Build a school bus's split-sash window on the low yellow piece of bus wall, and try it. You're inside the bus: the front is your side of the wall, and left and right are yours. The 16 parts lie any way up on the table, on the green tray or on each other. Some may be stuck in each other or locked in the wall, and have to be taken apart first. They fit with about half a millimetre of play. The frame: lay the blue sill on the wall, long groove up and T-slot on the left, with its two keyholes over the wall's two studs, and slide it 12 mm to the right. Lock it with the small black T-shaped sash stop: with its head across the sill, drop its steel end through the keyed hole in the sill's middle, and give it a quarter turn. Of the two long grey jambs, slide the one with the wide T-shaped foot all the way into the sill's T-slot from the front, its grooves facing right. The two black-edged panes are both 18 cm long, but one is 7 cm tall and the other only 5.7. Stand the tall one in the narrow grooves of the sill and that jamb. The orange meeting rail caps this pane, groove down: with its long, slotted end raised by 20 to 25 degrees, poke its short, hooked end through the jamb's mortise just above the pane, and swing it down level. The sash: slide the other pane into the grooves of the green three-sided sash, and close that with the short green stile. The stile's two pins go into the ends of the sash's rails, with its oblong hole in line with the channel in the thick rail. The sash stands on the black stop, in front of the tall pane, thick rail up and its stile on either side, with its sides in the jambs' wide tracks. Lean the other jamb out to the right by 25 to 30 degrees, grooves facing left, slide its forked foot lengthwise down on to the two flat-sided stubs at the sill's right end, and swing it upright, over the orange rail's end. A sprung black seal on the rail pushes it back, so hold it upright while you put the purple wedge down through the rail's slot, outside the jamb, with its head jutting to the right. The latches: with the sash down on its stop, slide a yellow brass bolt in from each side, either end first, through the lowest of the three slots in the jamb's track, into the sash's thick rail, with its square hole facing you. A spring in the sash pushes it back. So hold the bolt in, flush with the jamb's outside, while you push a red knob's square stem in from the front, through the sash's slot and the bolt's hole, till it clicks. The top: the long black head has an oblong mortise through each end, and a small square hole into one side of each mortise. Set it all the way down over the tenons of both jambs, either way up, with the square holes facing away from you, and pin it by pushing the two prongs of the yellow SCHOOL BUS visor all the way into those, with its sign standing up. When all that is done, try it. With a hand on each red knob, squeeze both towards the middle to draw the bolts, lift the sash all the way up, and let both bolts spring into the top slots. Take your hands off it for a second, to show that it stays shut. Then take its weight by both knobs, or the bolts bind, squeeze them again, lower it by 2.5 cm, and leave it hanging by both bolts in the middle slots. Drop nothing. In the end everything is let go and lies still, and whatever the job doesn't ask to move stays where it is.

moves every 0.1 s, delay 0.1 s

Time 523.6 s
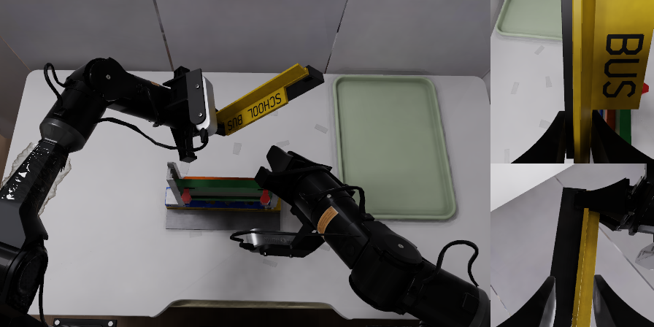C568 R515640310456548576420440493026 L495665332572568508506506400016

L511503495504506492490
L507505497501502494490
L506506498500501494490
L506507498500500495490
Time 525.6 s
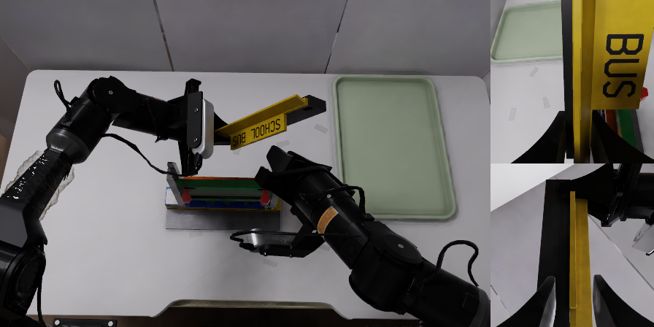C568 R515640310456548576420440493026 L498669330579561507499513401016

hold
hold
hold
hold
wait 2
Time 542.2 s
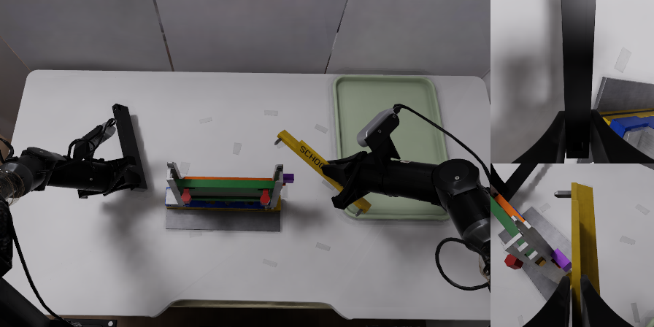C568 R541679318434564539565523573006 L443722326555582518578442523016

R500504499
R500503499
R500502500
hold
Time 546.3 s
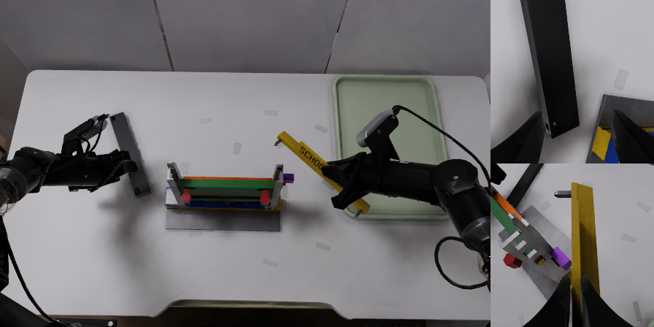C568 R541680318434564539565524572006 L440717333542585533584450520049

L514497523515491516500
L512497520515490517500
L508497514514490518500
L505496510513490519500
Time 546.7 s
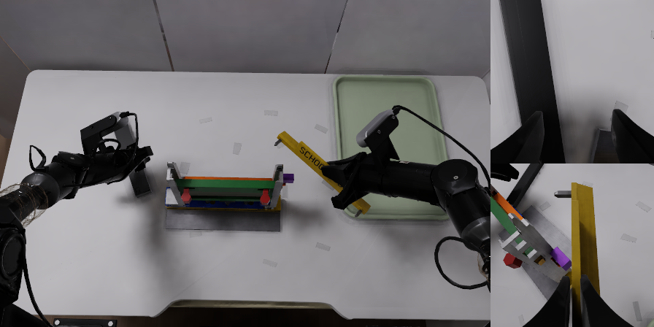C568 R541680318434564539565524572006 L445718338523584549590463523049

L500496505512490519500
L497496502511490519500
L493496498510490519500
L491496496509490520500
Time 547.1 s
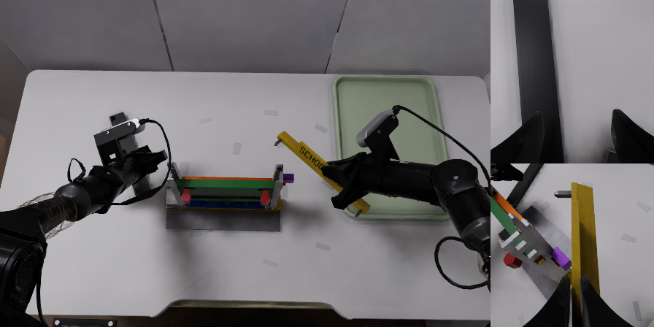C568 R541680318434564539565524572006 L445718338499580559594480528049

L486501498508491521500
L483505501508492521500
L487504502506495515500
L492504505504497508500
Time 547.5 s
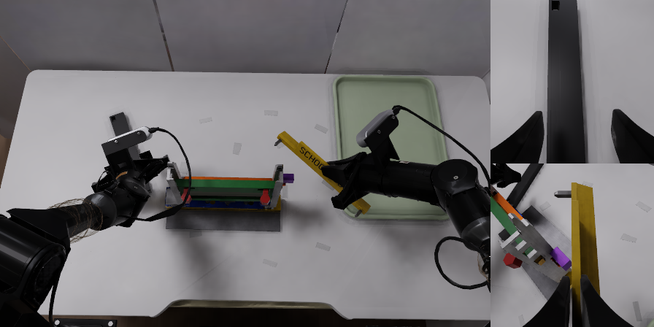C568 R541680318434564539565524572006 L440720337476573564593498537049

L496504507503500504500
L498505509502501503500
L498504510502501502500
L498503511503500502500
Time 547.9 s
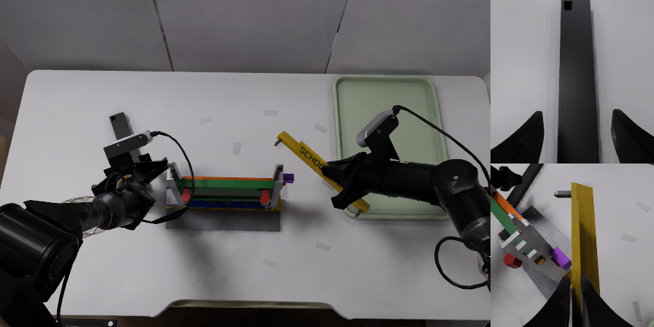C568 R541680318434564539565524572006 L439723338474573563593501538049

L498501512503500502500
L498501512503500502500
L499499510503501501500
L500497508503501501500
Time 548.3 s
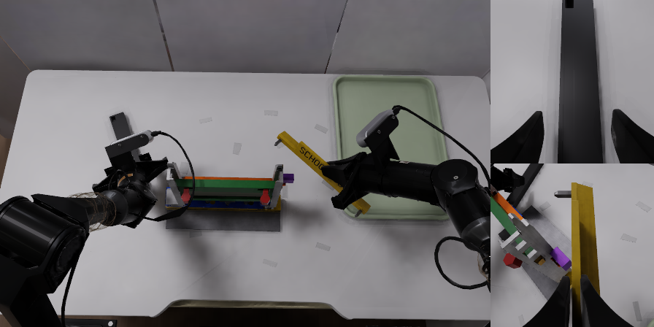C568 R541680318434564539565524572006 L438725339472572563592502538049

L501496507503501501500
L500496507
L500496506
L501496506
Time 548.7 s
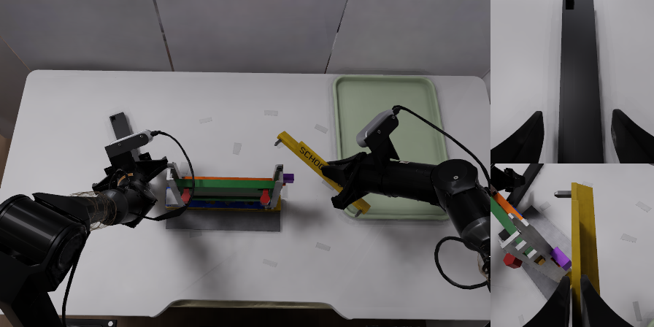C568 R541680318434564539565524572006 L438725339472572564592501538049

L501496506
L501496506
L501496506
L501496506
L501496506
L500497504
L500498502
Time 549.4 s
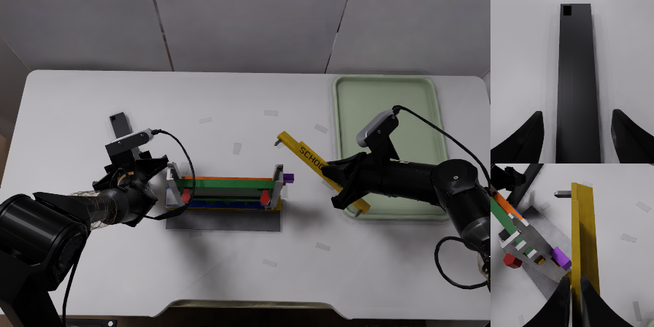C568 R541680318434564539565524572006 L438724341472571565593502538049

hold
hold
L497505507
L495510512
L495510511
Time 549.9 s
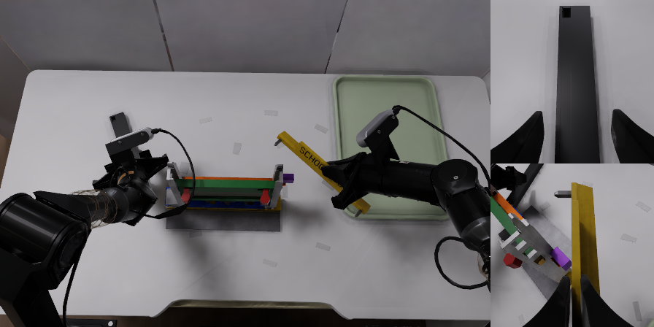C568 R541680318434564539565524572006 L437725342472570565593502538049

L497510510
L498509509
L498509508
L498508507
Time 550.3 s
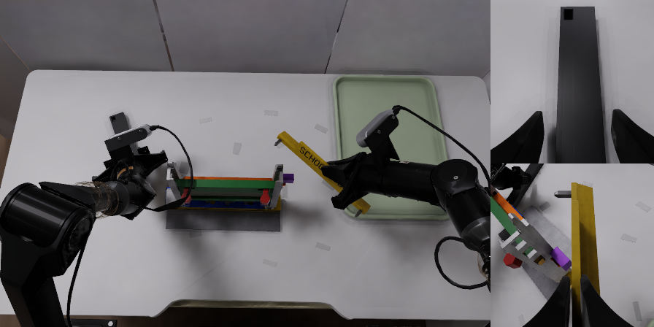C568 R541680318434564539565524572006 L436729345472570565593502538049

L499506506
L498505505
L499506506
L499506506
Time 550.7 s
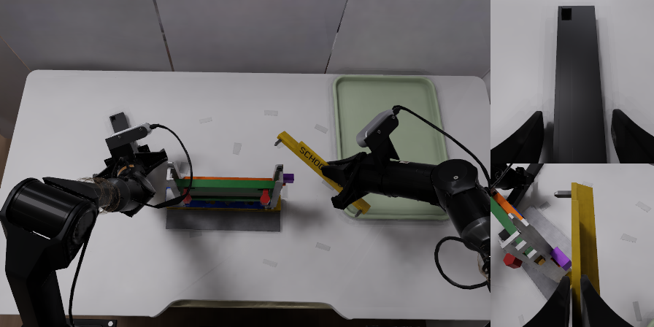C568 R541680318434564539565524572006 L435730347472570566593502538049

L499505504
L500502502
hold
hold
